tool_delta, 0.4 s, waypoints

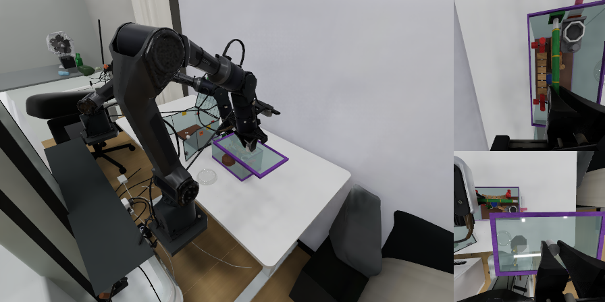R 75 399 544, 18 97 15, 64 0 -77, 22. L 36 535 774, 27 96 -10, -78 15 -61, 11. Camera 653, 0 61 79, 100 0 0

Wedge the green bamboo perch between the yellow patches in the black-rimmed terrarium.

R500500500500500500478 L502501490498492501489
